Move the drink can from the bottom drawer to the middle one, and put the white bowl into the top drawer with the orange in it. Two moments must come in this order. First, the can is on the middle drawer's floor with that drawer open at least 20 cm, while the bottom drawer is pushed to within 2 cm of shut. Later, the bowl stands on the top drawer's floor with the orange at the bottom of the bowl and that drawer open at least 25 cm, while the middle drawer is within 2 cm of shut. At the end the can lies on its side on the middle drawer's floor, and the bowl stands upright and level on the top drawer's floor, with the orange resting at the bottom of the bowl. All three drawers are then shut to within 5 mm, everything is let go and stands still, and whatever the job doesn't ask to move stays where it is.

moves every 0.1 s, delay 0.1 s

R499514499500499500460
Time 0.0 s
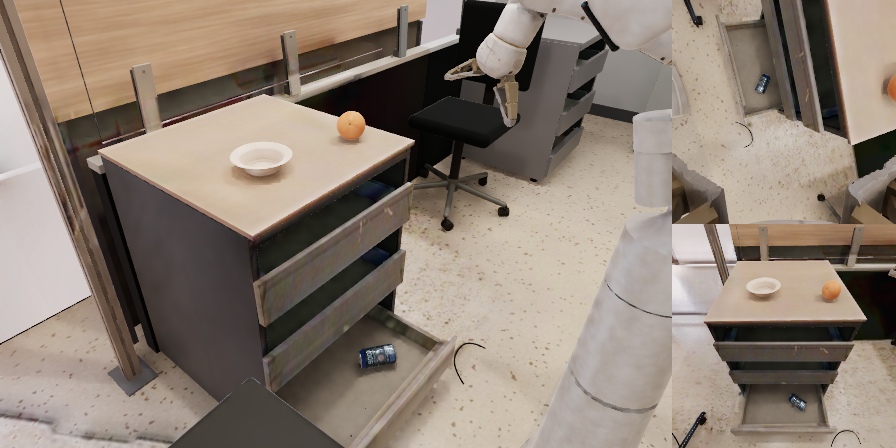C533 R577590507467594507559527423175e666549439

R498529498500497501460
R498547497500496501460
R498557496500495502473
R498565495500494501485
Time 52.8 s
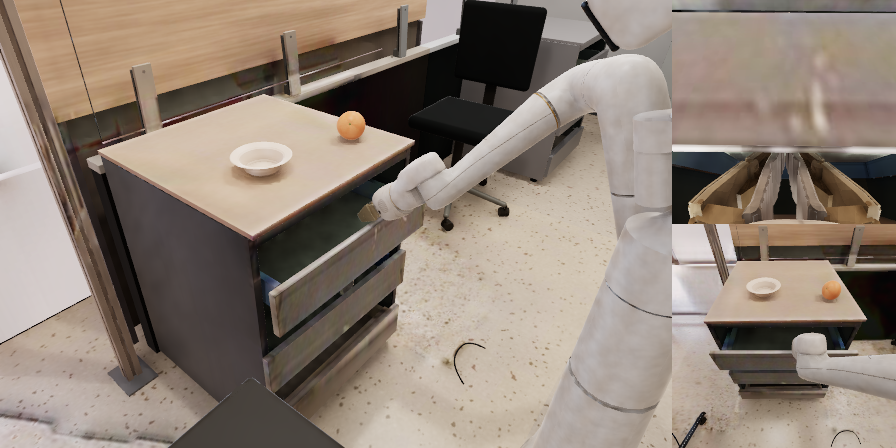C533 R522669512449574544565499576000e632562468

R541508467493500490500
R541506467495500493500
R543505466497500496500
R544504466
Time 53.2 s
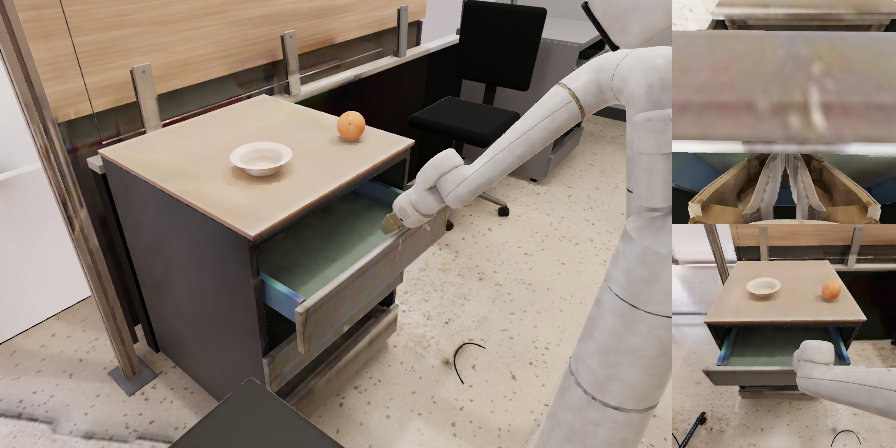C533 R537671499456581538565499576000e641557459

R544503466
R544503466
R544502467
R544502467
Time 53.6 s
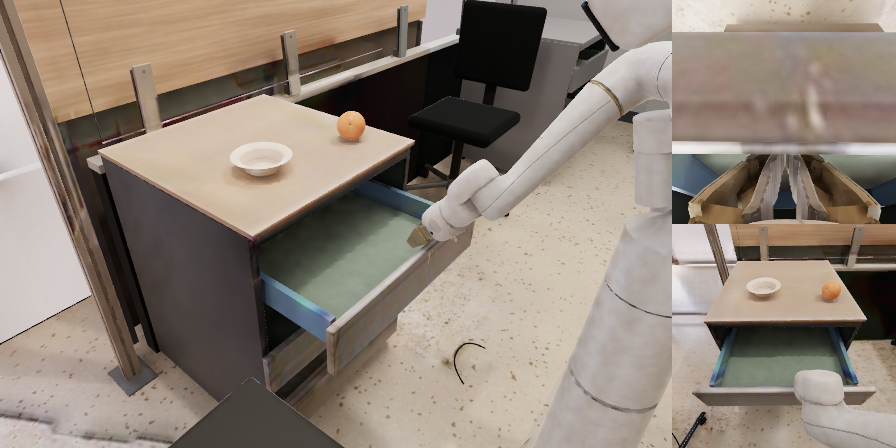C533 R553671485456582538565499576000e652552447

R537501473
R531500479
R516492491
R505485500
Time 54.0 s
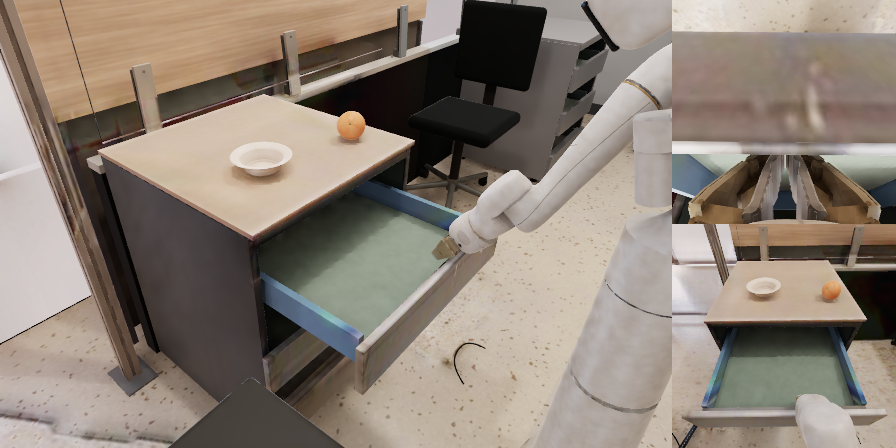C533 R564671476457582537564499576000e660549436

R498475503
R498468503
R499469503
R499474502
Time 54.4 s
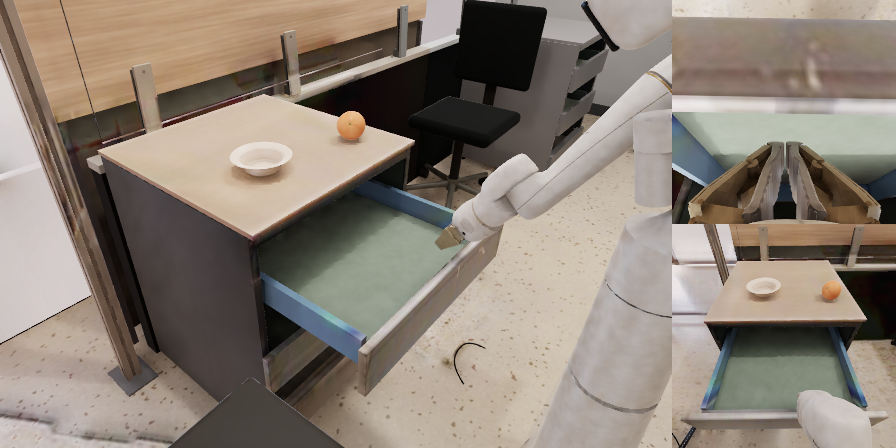C533 R563660477458583537564499577000e665548429

R500485501
R501494501
R502499501
hold
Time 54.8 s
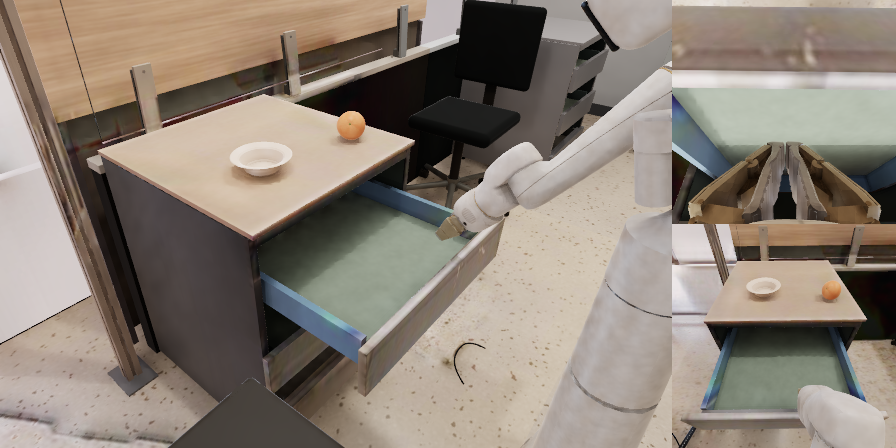C533 R563657477457582538565499576000e668548426

hold
R498485502
R494470502
R480459501511489496540
R470457500521477491540
R461459495524471489529
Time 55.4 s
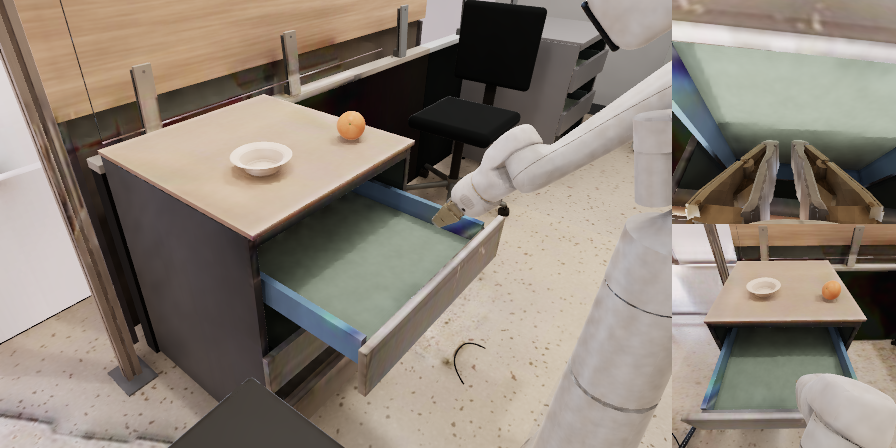C533 R557643478457580543551482584030e668547425

R458461494525470488510
R457462493526470487500
R456463493525470487500
R456467495525470488500
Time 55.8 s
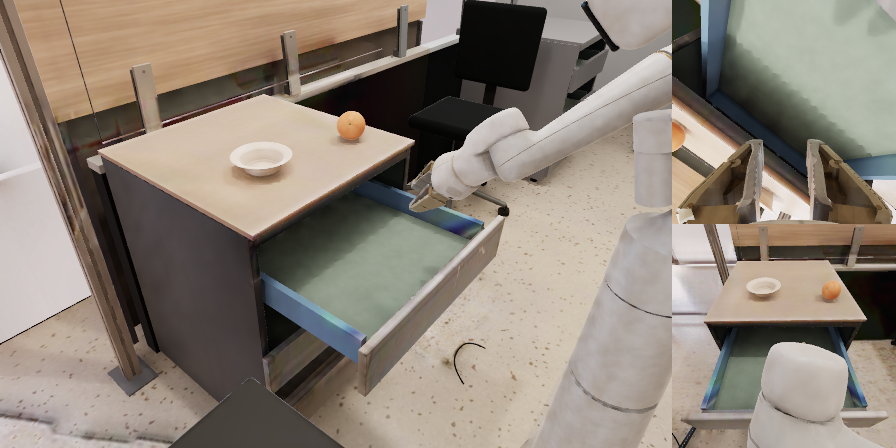C533 R541627477452571552504443582040e664548431

R456469498525470488500
R456474501525471487500
R455478504525471487500
R451483508516480491500
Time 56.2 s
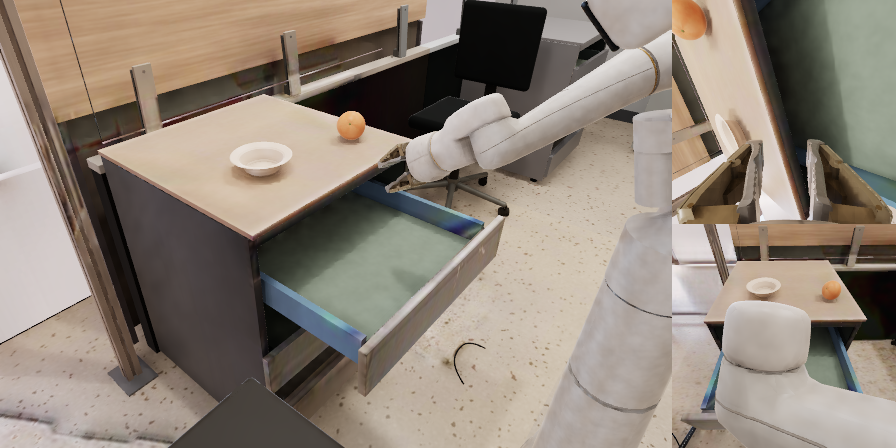C533 R523615478441561553460421546040e655549439

R447486512507491496500
R441492518502496499500
R438498521
R439505526
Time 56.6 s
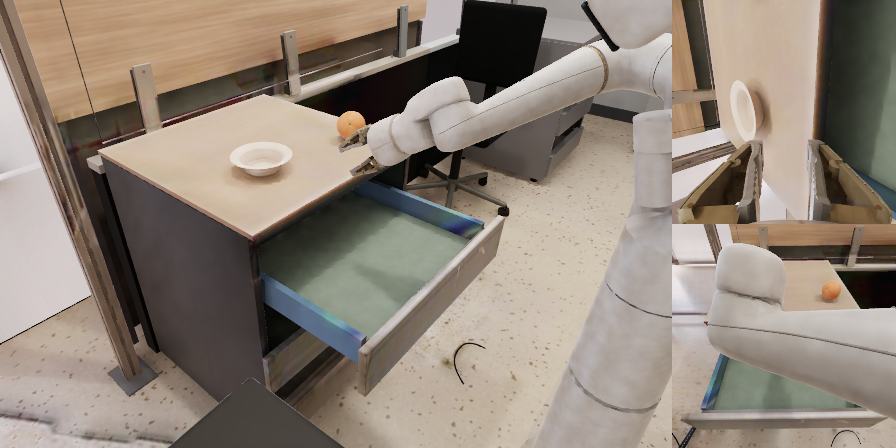C533 R502609486438558553455419537040e638552451

R439509527
R448510524
R455510520
R469506514
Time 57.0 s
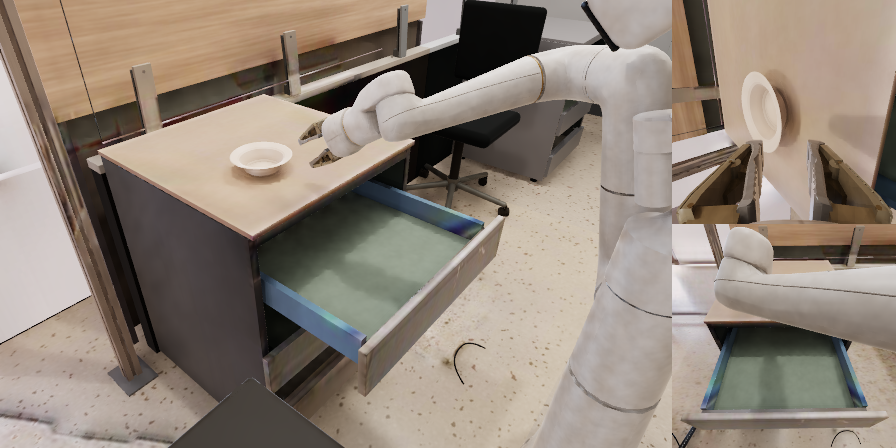C533 R481611497438559552455419538040e620557460

R479506509
R490503504
R496503501
hold
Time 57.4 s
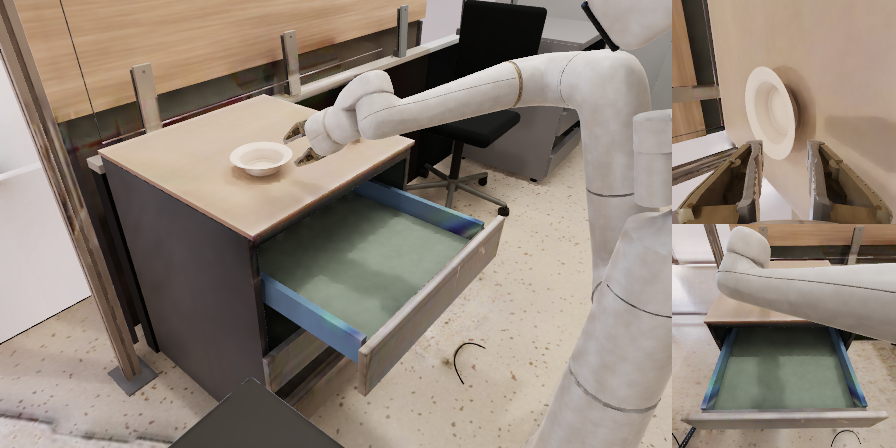C533 R476612499438559552455419538040e613560463

hold
R493507504
R488514509
R485519511
R484520512
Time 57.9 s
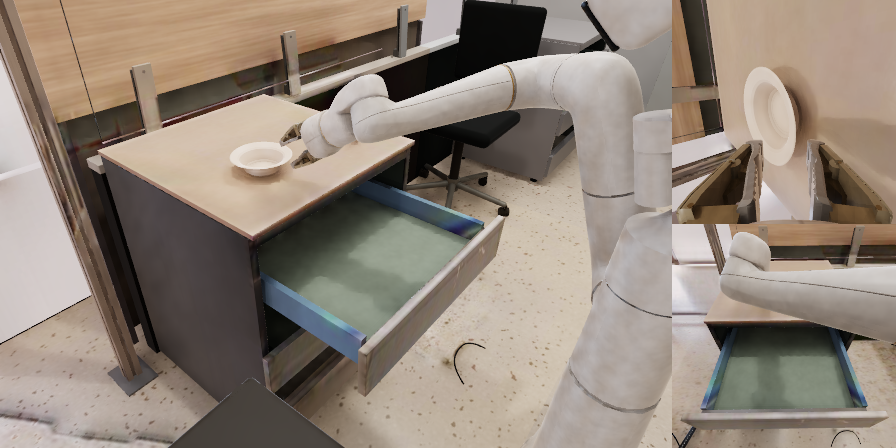C533 R472616502438559552455419538040e609562464

R484520512
R484520512
R487516510
R490513507
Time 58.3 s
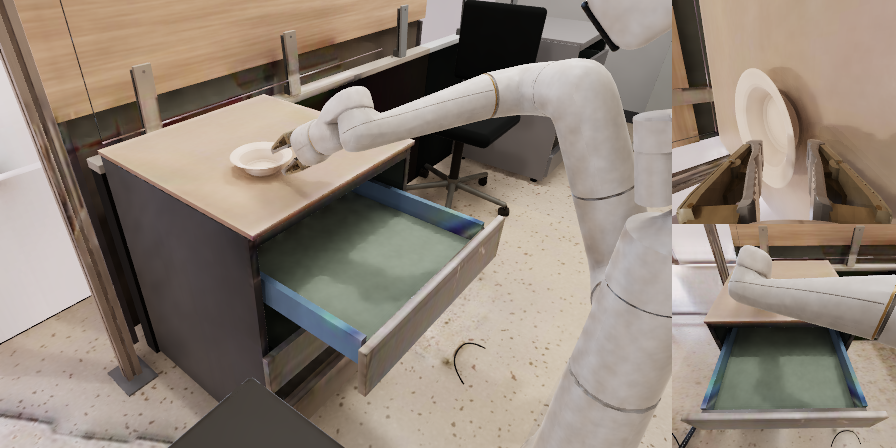C533 R466623507438559552455419538040e603565467

R495507503500500499460
R498503501500500499460
R499501499500500500475
R500501499500500500494
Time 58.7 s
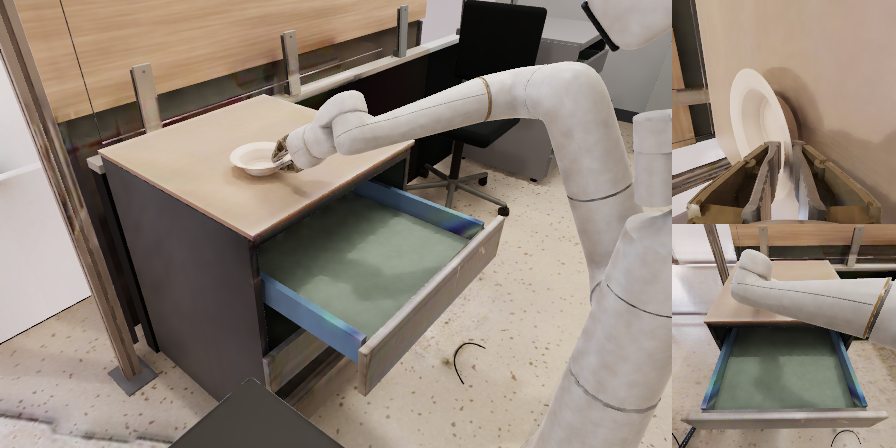C533 R465624508439559552454420538002e601567467

hold
hold
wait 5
R504490496
R508479493
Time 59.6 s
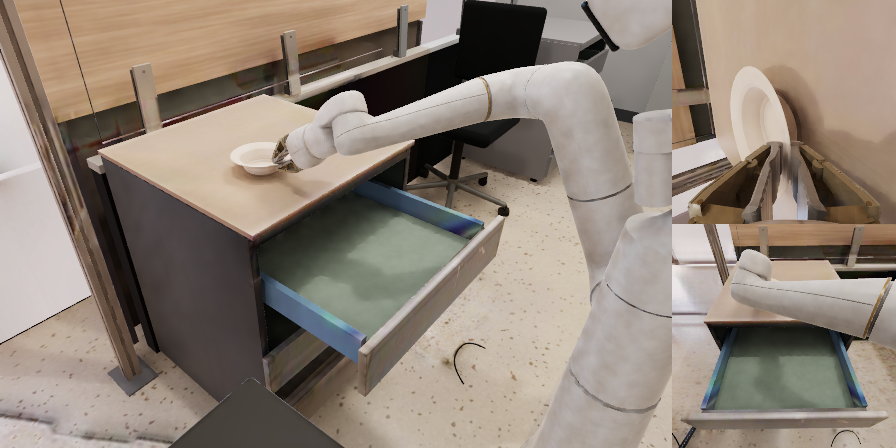C533 R466624508439560552454420538002e602566467

R510468491
R511463490
R509468492
R506475494
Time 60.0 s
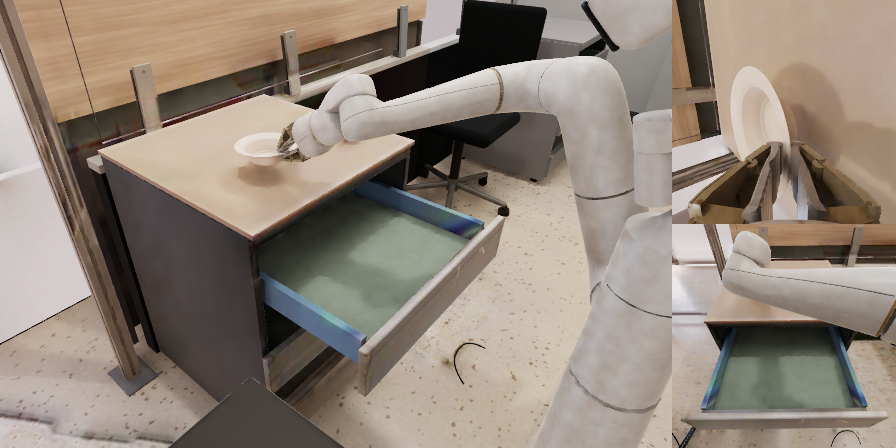C533 R470613504439560552453420538002e606563465

R503487497
R500492499
R500496500
R500496500
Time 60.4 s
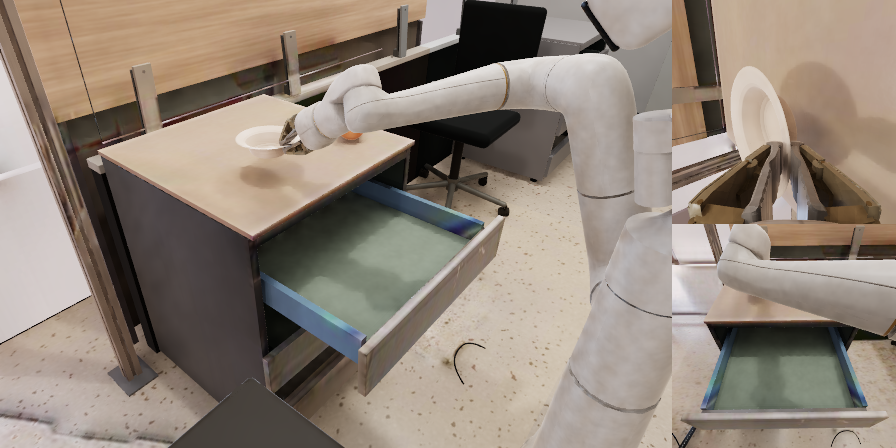C533 R471611503439560552454420538002e608562464

R500496500
R500496500
R500496500
R500497501
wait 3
R511499493
R522500486
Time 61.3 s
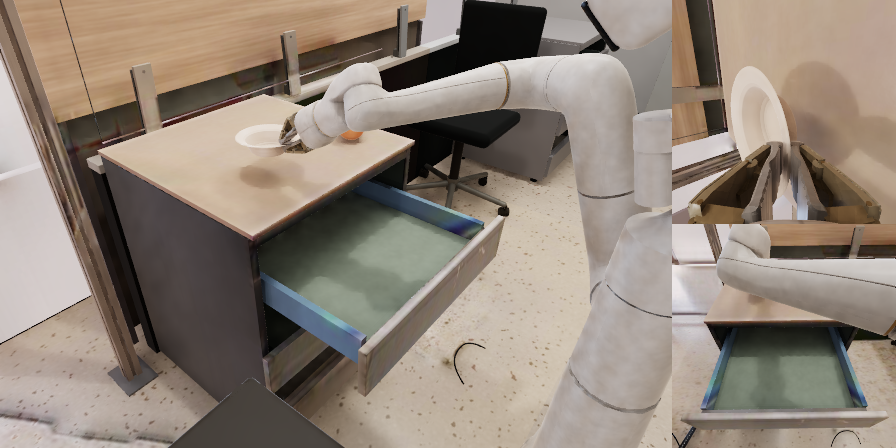C533 R472610502439560552454420538002e611560463

R536499477
R545498472
R552496469
R555497467502500501499
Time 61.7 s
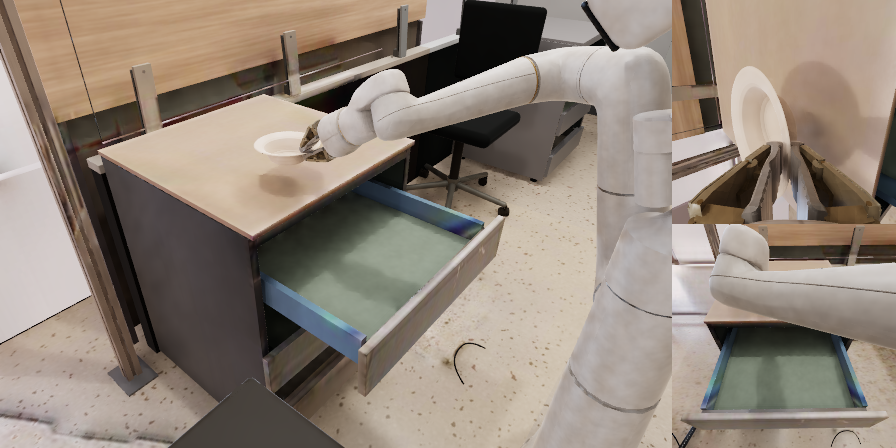C533 R488611490439560552454420538002e625555458

R556497466
R555497466
R555496467
R556496467
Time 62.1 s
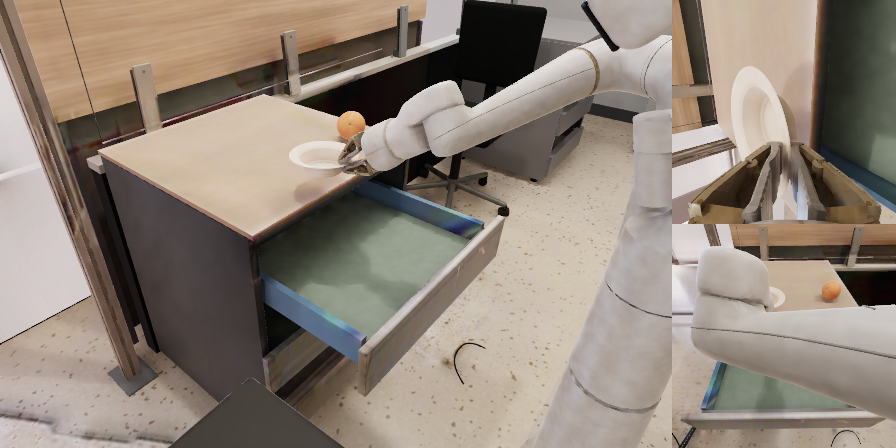C533 R510611475438559552454419537002e645550446

R556502470502501500499
R556508473
R546528489
R537544504
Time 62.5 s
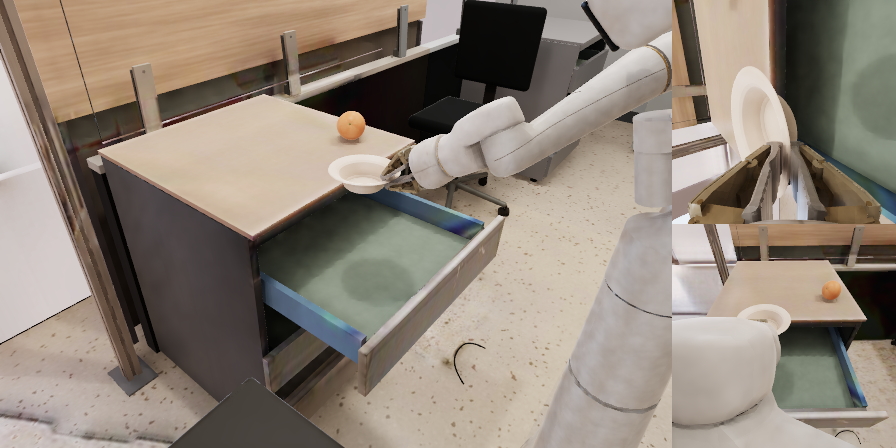C533 R530616464438558553455419537002e661548432

R527557516
R520559520
R515562521
R513562521
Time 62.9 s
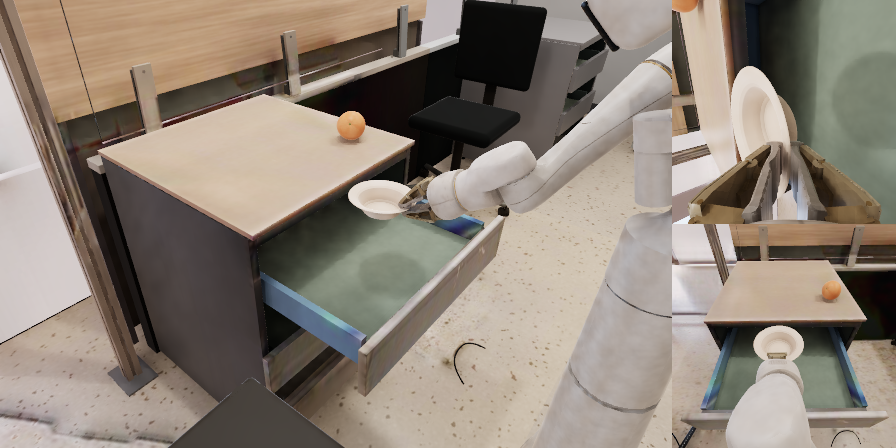C533 R539638472438557554456418536002e661548432

R503556519
R496550519
R486545518
R482543519
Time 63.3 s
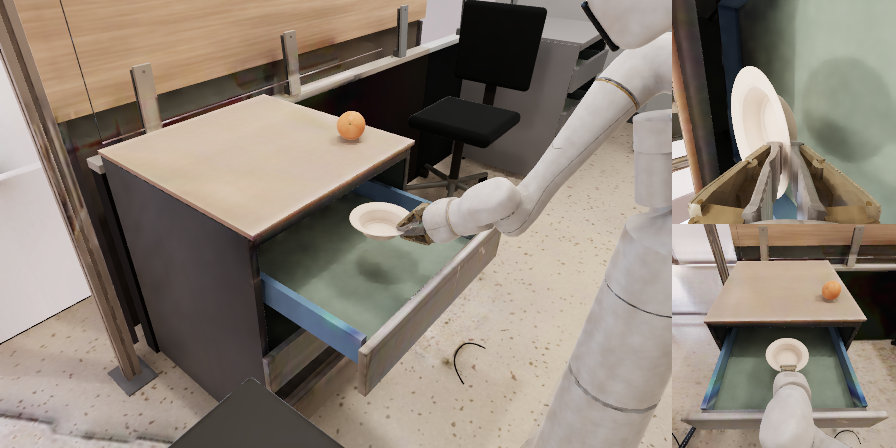C533 R537656480438557554455418536002e647550444

R482538514
R486534510e458510524
R491527506e467508516
R494523501
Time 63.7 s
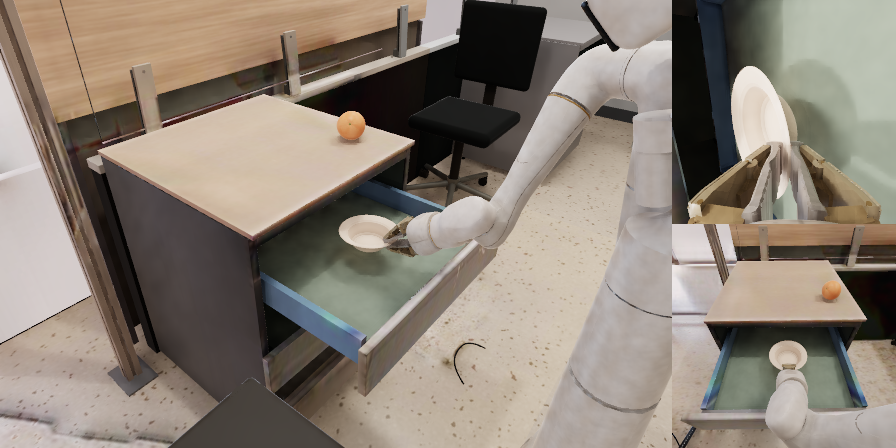C533 R531669485439558554455418536002e632554455

R499521501
R501521501
R501514500
R501507500
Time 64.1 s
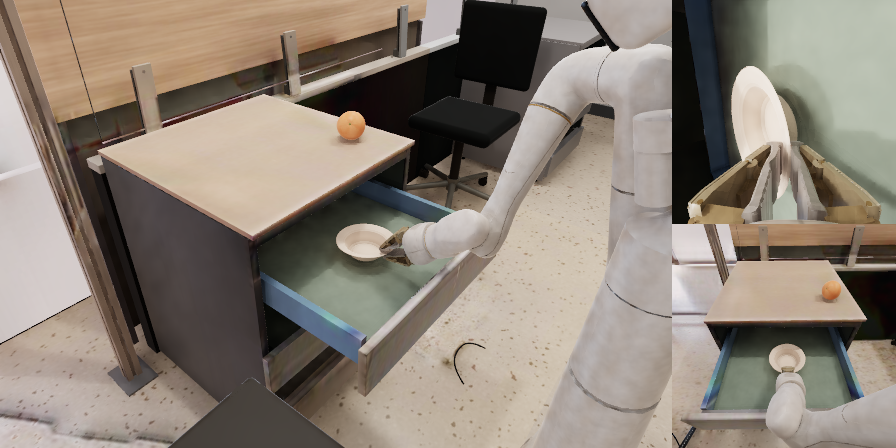C533 R531675485439558554455419537002e626556459

R501502500
R501502500
R501502500
R501502500
R501502500
R501502500
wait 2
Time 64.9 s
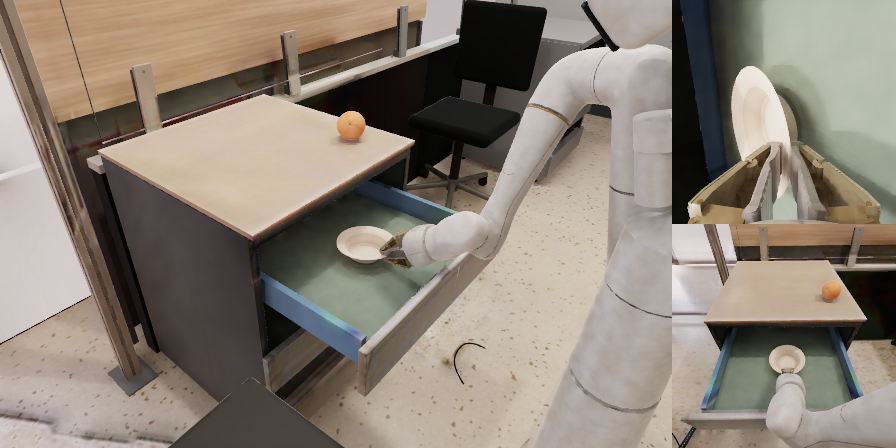C533 R531675485439558553454419537002e625557459

hold
hold
R500500500501500500529
R500500500501500500529
R500500499500499500521
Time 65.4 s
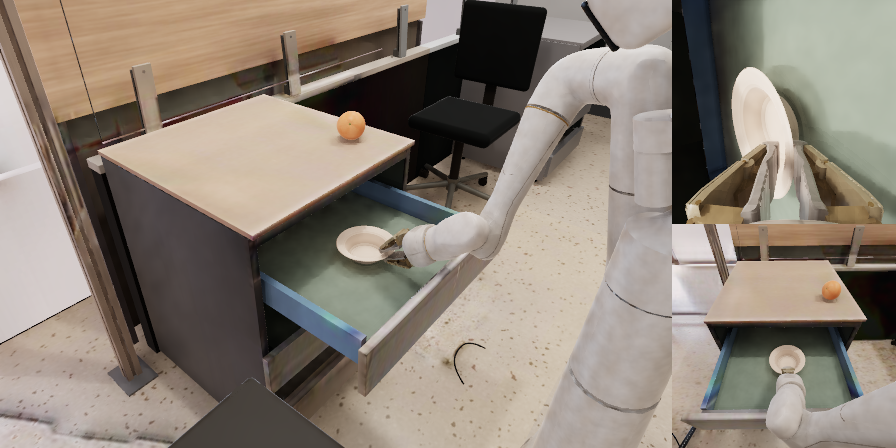C533 R531676485439558554454419536026e625557459

hold
hold
hold
hold
